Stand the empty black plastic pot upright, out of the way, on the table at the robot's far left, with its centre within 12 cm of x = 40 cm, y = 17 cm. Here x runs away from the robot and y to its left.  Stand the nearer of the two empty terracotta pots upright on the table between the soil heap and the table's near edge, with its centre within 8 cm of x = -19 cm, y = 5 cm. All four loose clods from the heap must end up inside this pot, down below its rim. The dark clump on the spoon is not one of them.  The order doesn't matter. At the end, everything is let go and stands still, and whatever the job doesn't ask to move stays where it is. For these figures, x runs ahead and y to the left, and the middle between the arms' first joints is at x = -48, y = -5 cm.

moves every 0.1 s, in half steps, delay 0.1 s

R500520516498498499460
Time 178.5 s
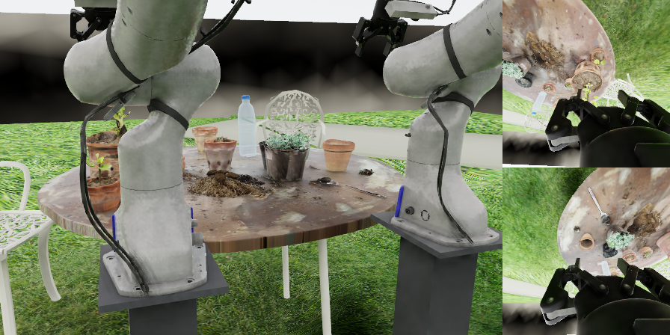C513 R586496574485589542405499468089e618447429 L415496518488590542406503467088e475448382

R500540535494496498460
R501578569488492499460
R501606598482488497464
R501626621474484495475
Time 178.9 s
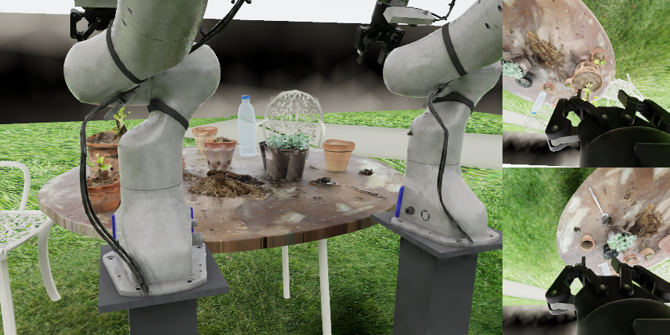C513 R586502578484590540406498467060e617442435 L415496518488590542406503467088e475448382

R501634637467480493485
R501630652463478492495
R502628663461478491500
R503630667461478491500
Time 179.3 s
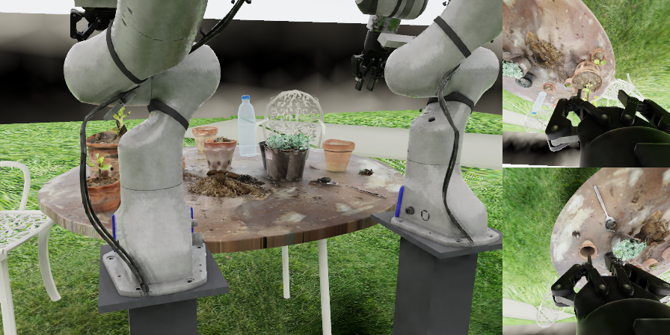C513 R586521592483596524409494459040e614427463 L415496518488590542406503467088e475448382

R502632669463476490500
R503634659465478490500
R502634648467478491500
R499620620473482492500
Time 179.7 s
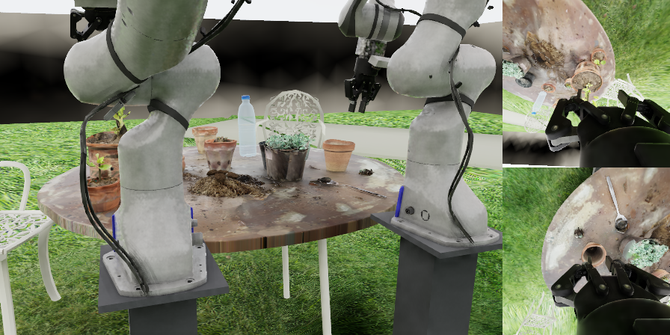C513 R587540612485599505413489452040e602423501 L415496518488590542406503467088e475448382

R499606599479486494500
R497578568487490496500
R498552545492492500500
R498522529495494503500
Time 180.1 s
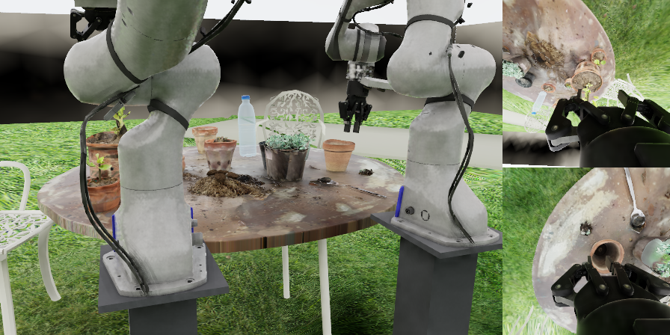C513 R587558624490599494416488448040e591431524 L415496518488590542406503467088e475448382

R497500518
R496488513
R497486510
R498488508
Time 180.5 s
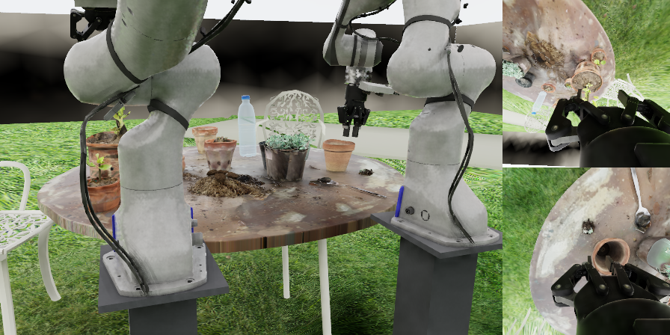C513 R587561626490599493416488447040e589434528 L415496518488590542406503467088e475448382

R498490506
R498492506
R499494504
hold
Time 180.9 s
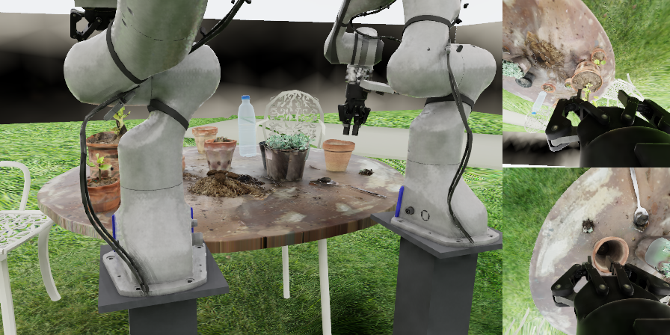C513 R587559626488599492417486446040e590434528 L415496518488590542406503467088e475448382

hold
hold
hold
hold
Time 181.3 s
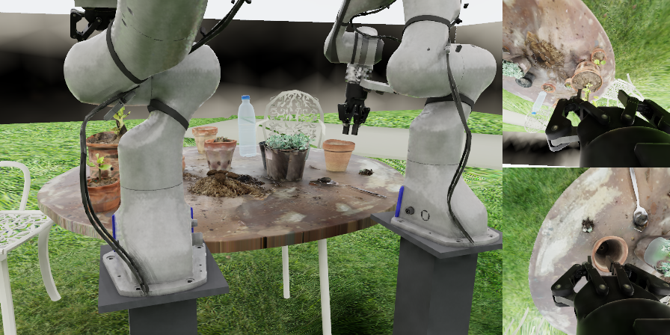C513 R586559626488599492417486446040e590434528 L415496518488590542406503467088e475448382

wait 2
R502526501
R503550503
R501564502
R501570504
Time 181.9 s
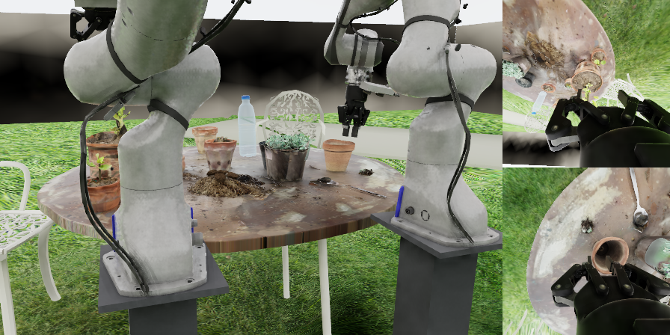C513 R586562626487599491417484446040e589435530 L415496518488590542406503467088e475448382

R500552506
R500530506
R500510506
R502498509506500500500
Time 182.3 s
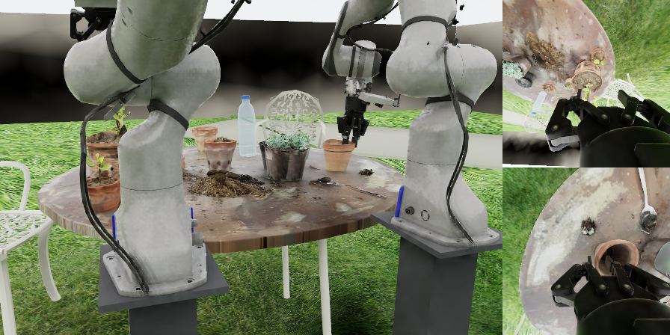C513 R586570625488599490417484447040e588438534 L415496518488590542406503467088e475448382

R502496509506500500460
R502498509506500500460
R501498504504500499462
R500498500502500499473
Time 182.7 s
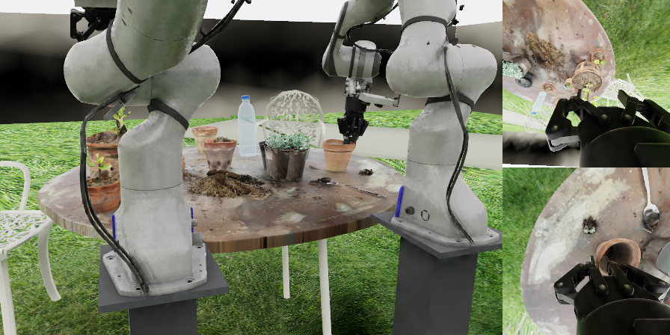C513 R586570627488599492417485446022e588438534 L415496518488590542406503467088e475448382

R499500496502500501483
R499500496500500500489
R500500494500500500489
R500500494500500500489
R500476492
R499452489
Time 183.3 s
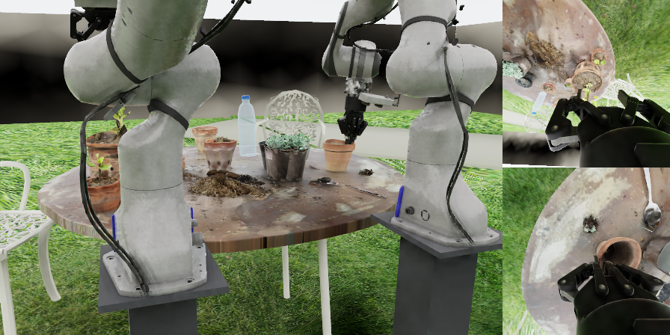C513 R586570627488599492417486446010e588437533 L415496518488590542406503467088e475448382

R495430467
R492414446
R483404398496498499490
R474400358
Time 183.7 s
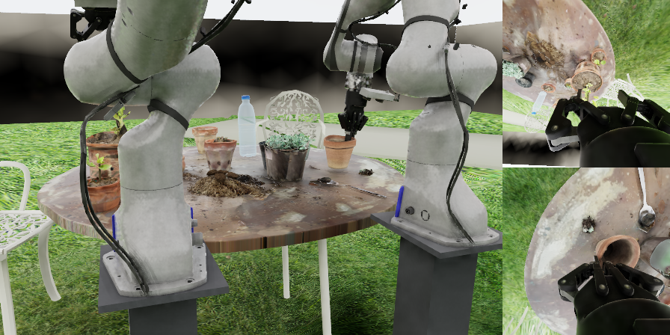C513 R585564625488599494418486445010e590434528 L415496518488590542406503467088e475448382

R464406326496498499490
R457412305496498499490
R449424297498498499490
R443432297498498499490
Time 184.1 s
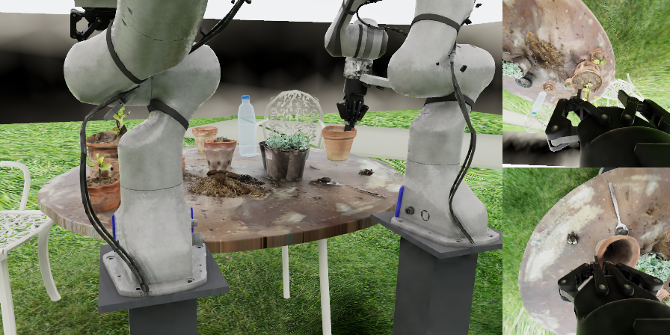C513 R580553604489599492419486443010e597425509 L415496518488590542406503467088e475448382

R428442307500496500490
R417450316
R400464341501496498490
R390474361
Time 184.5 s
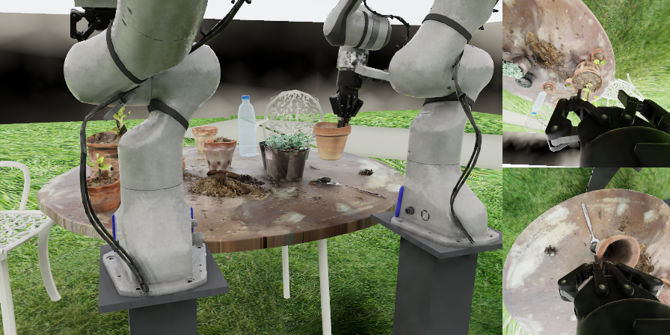C513 R568547577488599492421485440010e607421486 L415496518488590542406503467088e475448382

R378486387499498498490
R369494403498498499490
R354502415498498501490
R341508422499500502490
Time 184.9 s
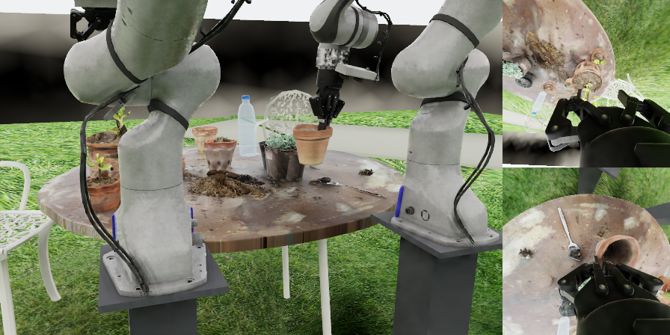C513 R549547559490599492424487436010e610422476 L415496518488590542406503467088e475448382

R332514424498500499490
R328522424498500499490
R323526427496500499490
R318528432496500499490
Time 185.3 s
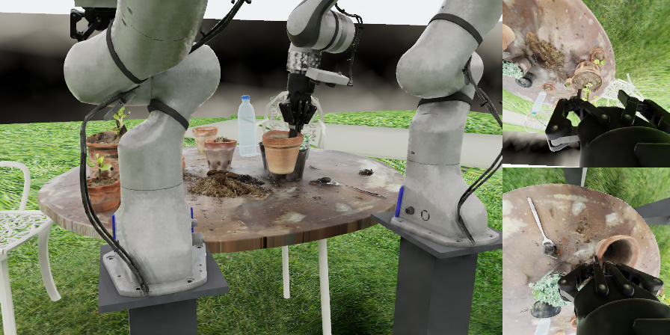C513 R527550545489599493426487434010e605422479 L415496518488590542406503467088e475448382

R319534434494500498490
R318540436494500498490
R340546447492502498490
R361552456492504498490
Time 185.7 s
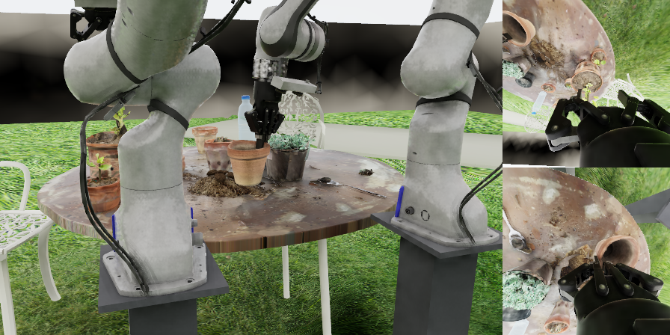C513 R504555533489599493428488431010e593422487 L415496518488590542406503467088e475448382

R398550478494504498490
R427544492496504499490
R453528503
R469512508
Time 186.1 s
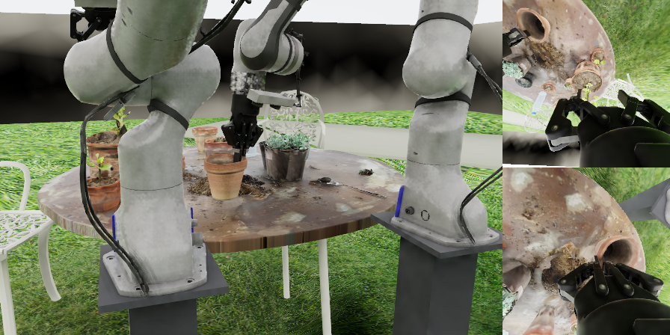C513 R492562528489599491429486432010e581424494 L415496518488590542406503467088e475448382

R475498507
R477492506
R477492506
R479492507
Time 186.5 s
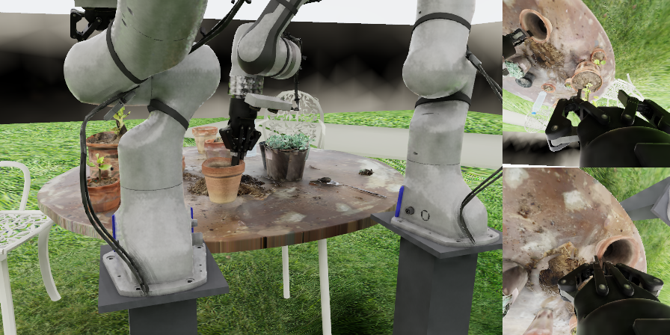C513 R491564528489599491428485432010e579425496 L415496518488590542406503467088e475448382

R482494503
R489498501
hold
hold
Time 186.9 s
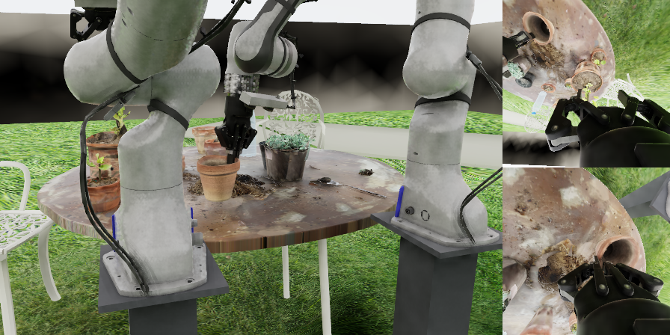C513 R488563528488599491427486433010e578425497 L415496518488590542406503467088e475448382

R506500502
R504500501
hold
hold
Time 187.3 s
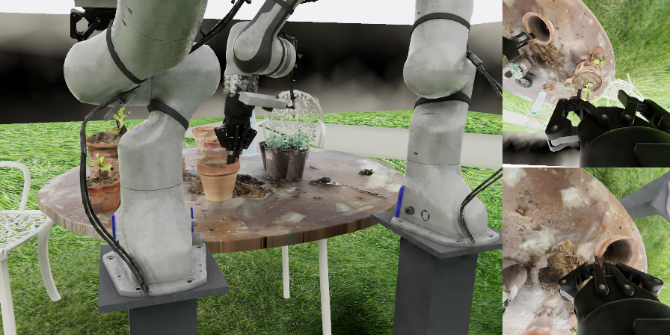C513 R488563529490599491427486433010e578425497 L415496518488590542406503467088e475448382

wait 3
R502512499
R502524501
R502530501
R500534500
R497532503
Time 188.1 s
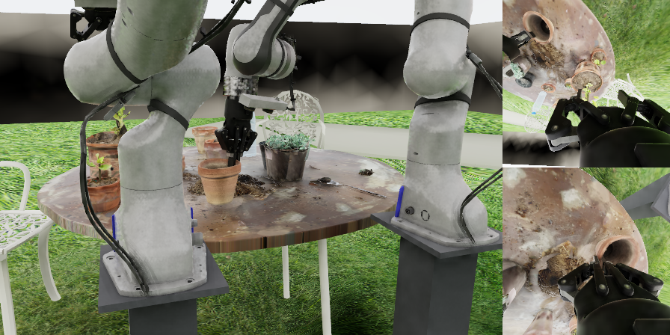C513 R489565528491599490427486433010e577426498 L415496518488590542406503467088e475448382

R497528503
R495524505
R495522505
R495516505
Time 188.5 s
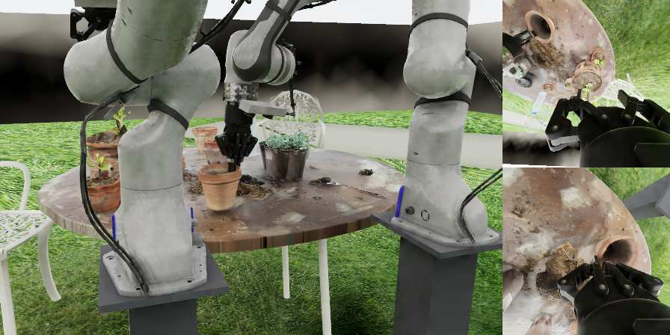C513 R489569528491599490427486433010e574427499 L415496518488590542406503467088e475448382

R495512505
R495508505503500503522
R495508505503500503522
R497506503501500502522
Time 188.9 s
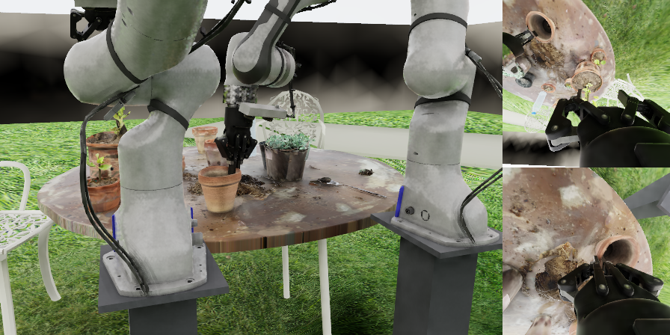C513 R488570528491599490427486433014e574427500 L415496518488590542406503467088e475448382

R502508501500500500513
R508482502
R510456503
R515434513499498502500
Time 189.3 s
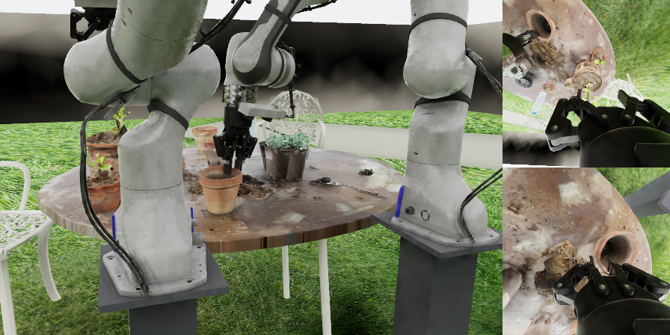C513 R488569529489599491427486433032e574427500 L415496518488590542406503467088e475448382

R523416521501498502500
R539412546503496505500
R554416567502494507500
R574426600506490510508
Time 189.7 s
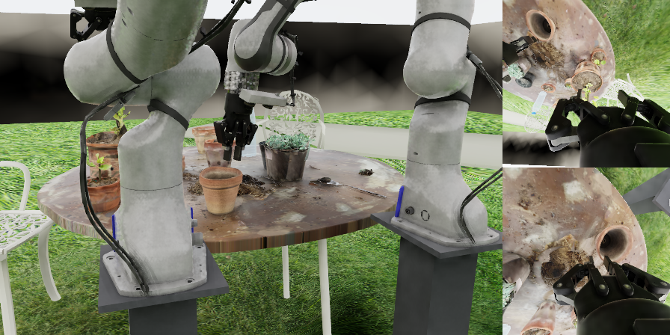C513 R488560534487599494428486432032e580425497 L415496518488590542406503467088e475448382

R587436618507488512508
R595446629510486517506
R596454631509484519500
R592460632512482522500
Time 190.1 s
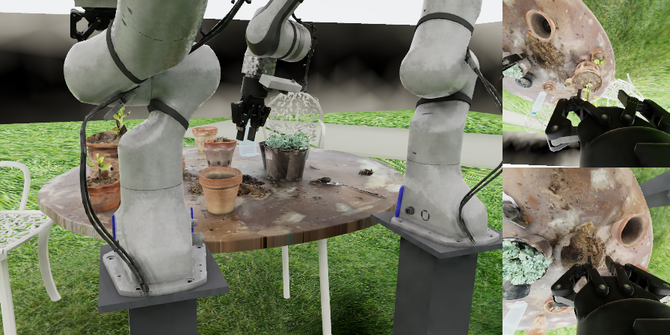C513 R498550555480598498432485428040e587423495 L415496518488590542406503467088e475448382

R587464635514482525500
R581470633515482527500
R577474632517482528500
R568484636518482526500
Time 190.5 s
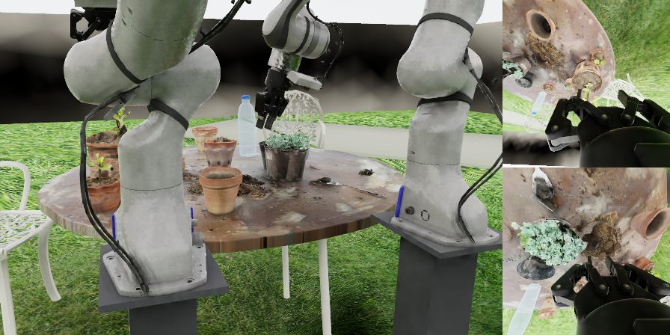C513 R511546577469595504440483422040e591422497 L415496518488590542406503467088e475448382

R560492640518482526500
R553508650518480526500
R551522658518480526500
R547534663516480523500
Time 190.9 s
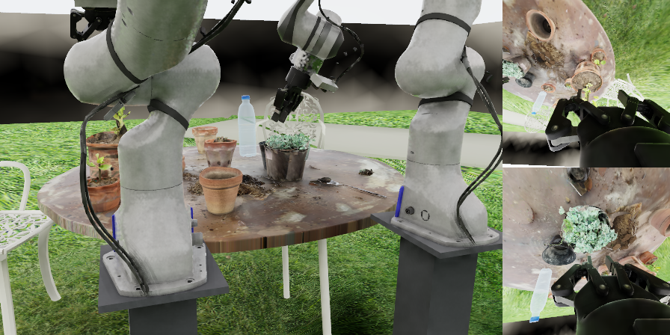C513 R522544598456589510448484416040e591423502 L415496518488590542406503467088e475448382

R544540666514480523500
R537546662512482522500
R530550660511484522500
R515556637509486519500
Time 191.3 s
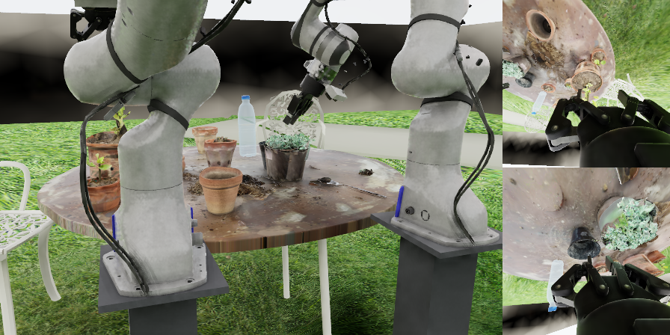C513 R532549620447584513455486412040e586429517 L415496518488590542406503467088e475448382

R503558615508488517500
R488552580506490514500
R477542552504492514500
R473524530503494511500
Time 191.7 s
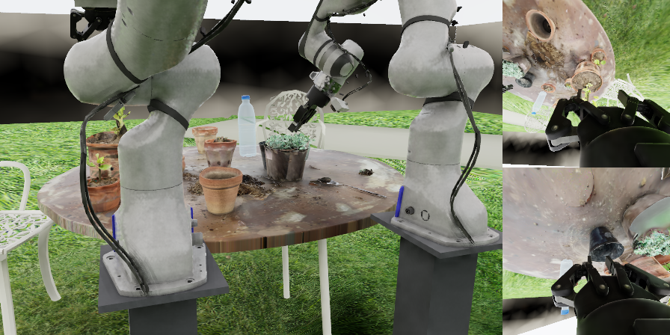C513 R536558635443581514460487409040e582437530 L415496518488590542406503467088e475448382

R474506518501494511500
R478494511501496511500
R481488507501496511500
R484490504501498511500
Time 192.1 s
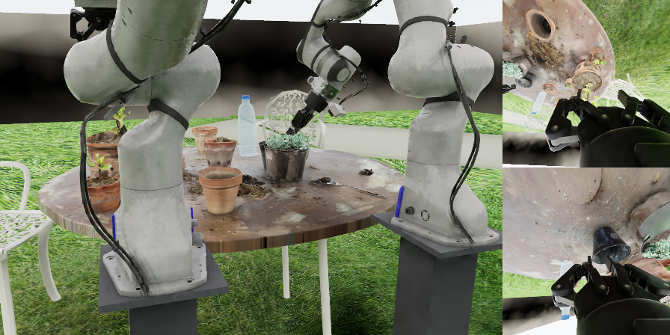C513 R535561638443581513461487409040e580440534 L415496518488590542406503467088e475448382

R485490502501498511500
R489494501502498509500
R493496502500498506500
hold
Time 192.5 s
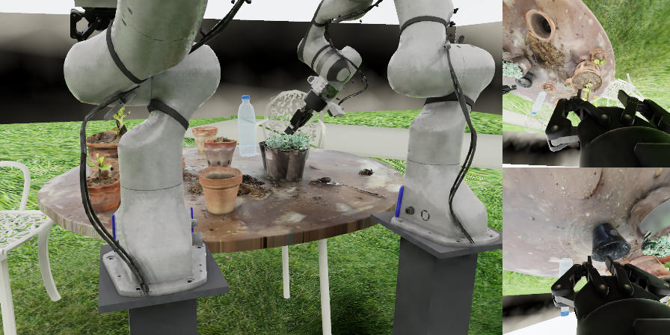C513 R533560638440579513462486408040e581440534 L415496518488590542406503467088e475448382

hold
hold
hold
hold
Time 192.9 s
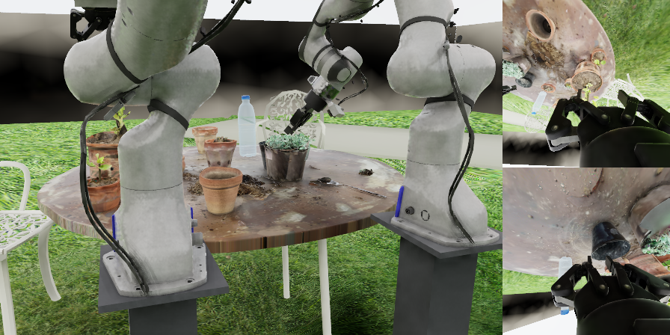C513 R533559638438578513463486408040e581440535 L415496518488590542406503467088e475448382

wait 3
R494516507
R484532514
R472548517
R465560521
R465558521
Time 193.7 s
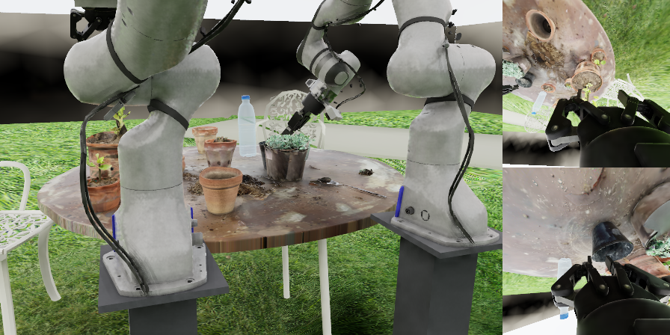C513 R530563639438577512463485408040e580442537 L415496518488590542406503467088e475448382

R471550521
R482532518
R492516514
R499506512
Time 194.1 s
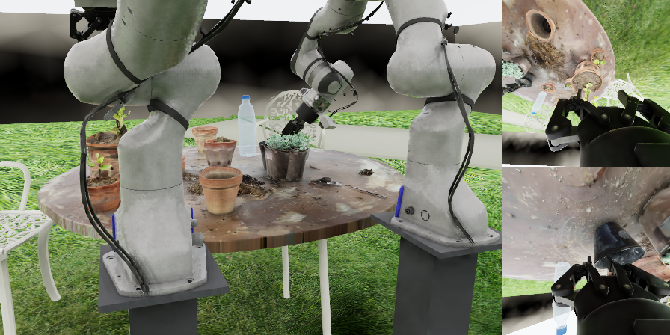C513 R526570640437577511464484408040e577447541 L415496518488590542406503467088e475448382

R502500509
R501500504503502497460
R500502500501502498460
R499502498501500498463
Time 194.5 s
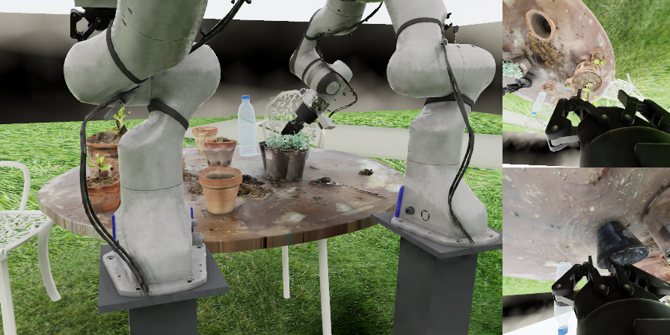C513 R526570642438578513463486408032e577448542 L415496518488590542406503467088e475448382

R499502498501500498473
R501502498501500498484
R501502496500500500492
R501502496498500499492
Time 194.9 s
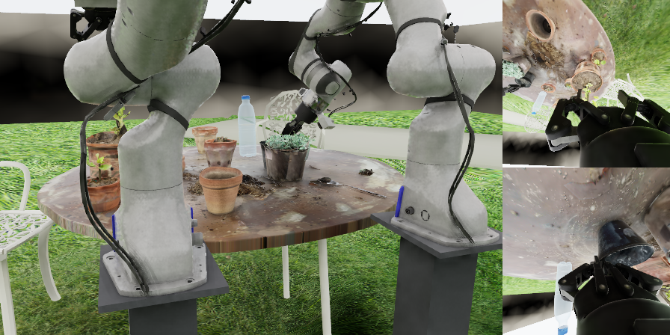C513 R526570642439578513463486408008e577448542 L415496518488590542406503467088e475448382

R501502496498500499492
R499476498498502499492
R498450499498504499492
R482416514498512499492
R468390524498518499492
R438372543499528498492
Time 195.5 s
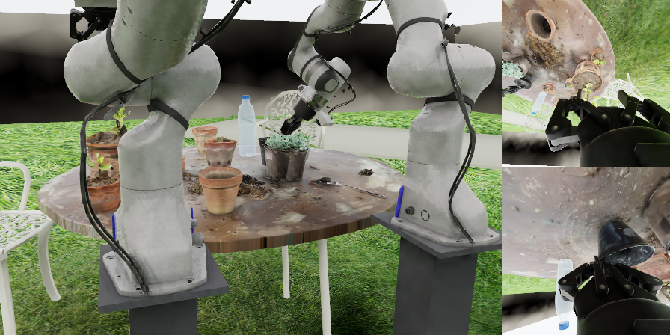C513 R524566644439577515460486409008e576446540 L415496518488590542406503467088e475448382

R415366557499536498492
R390378565499546498492
R375394569499550498492
R367422558496552499492
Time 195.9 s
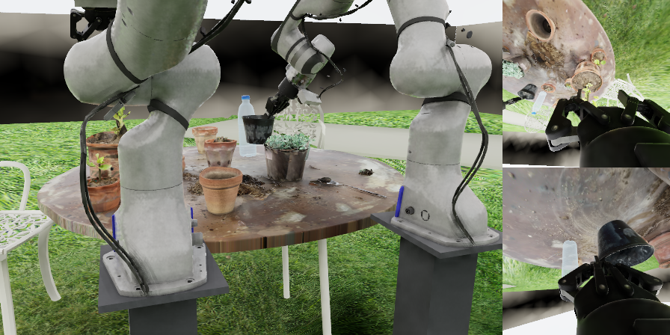C513 R510547652442577527444487418008e572443535 L415496518488590542406503467088e475448382

R364446553496554499492
R366478539497554497492
R367498529499554498492
R368514517501552498492
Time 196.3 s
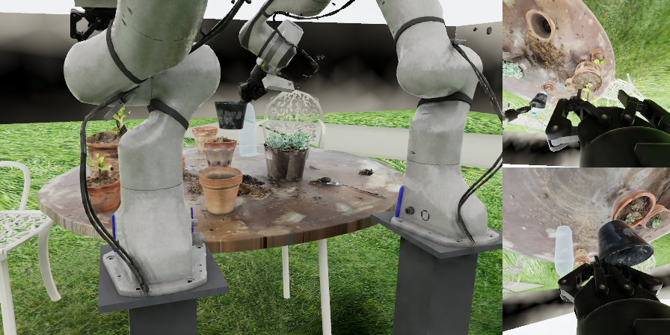C513 R489537656451578539425485436008e561447531 L415496518488590542406503467088e475448382

R370522511501552498492
R374532504503550497492
R377540501503550497492
R377550494505550497492
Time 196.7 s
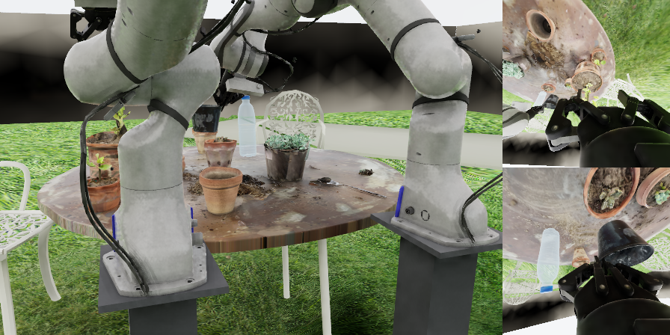C513 R468540652462579549411484457008e545458525 L415496518488590542406503467088e475448382

R376560490503548497492
R375574486504546495492
R375582486504544495492
R396586492504538493492
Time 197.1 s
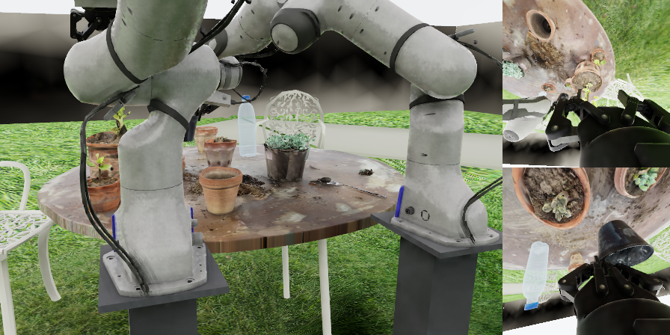C513 R449549646474579556404483478008e532474519 L415496518488590542406503467088e475448382

R417588499504532493492
R451576511504522493492
R478560521504516495492
R496534528503512497492
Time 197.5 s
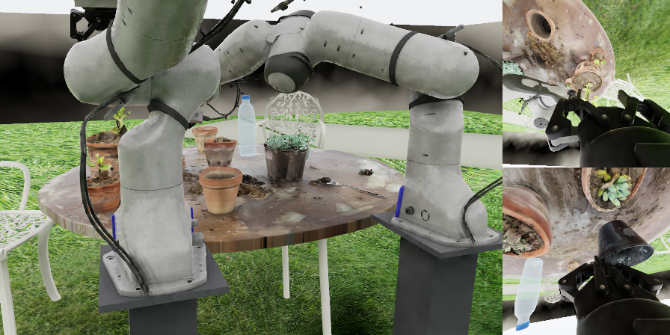C513 R435562642482579559402485491008e527493520 L415496518488590542406503467088e475448382

R508512529501510496492
R513498527501508496492
R515492521499506496492
R515494519500506494492
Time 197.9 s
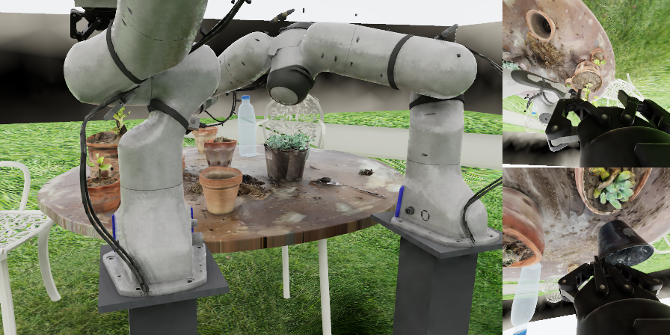C513 R433565643483578560402484492008e528499523 L415496518488590542406503467088e475448382

R517496515500506494492
R515498515501506496492
R509500511
R505504505
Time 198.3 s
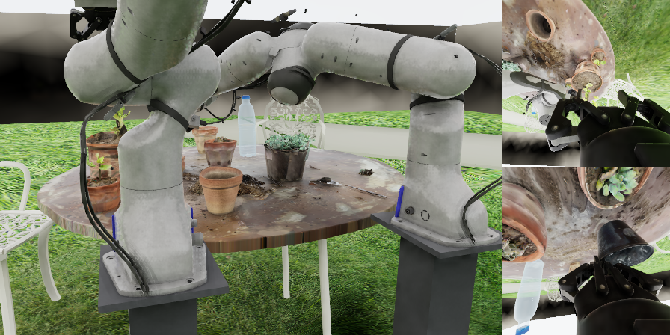C513 R435564645486578561401486495008e528499524 L415496518488590542406503467088e475448382

hold
hold
hold
hold
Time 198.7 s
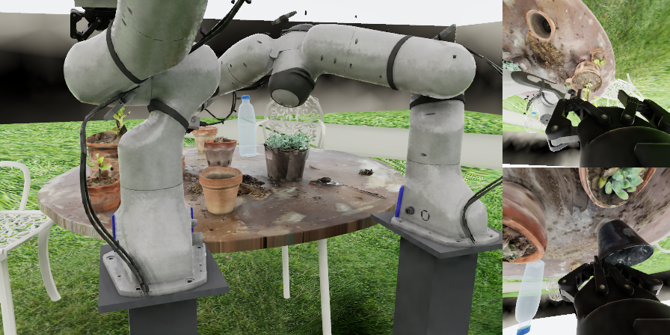C513 R435565645486578561401486495008e529500525 L415496518488590542406503467088e475448382

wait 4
R501512498
R501526498
R501532498
R499532498
R496528499
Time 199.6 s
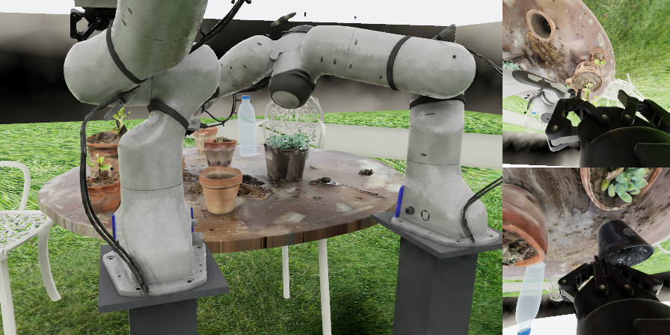C513 R436567645487578561401487496008e529501525 L415496518488590542406503467088e475448382

R494522500
R493518502
R493516504
R493512504
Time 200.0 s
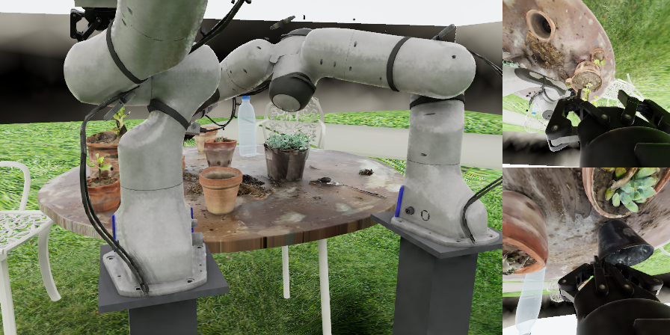C513 R436571644488579561401488496008e529503525 L415496518488590542406503467088e475448382

R493508504
R492504506501498502522
R492502506501498502522
R492502506501498504522
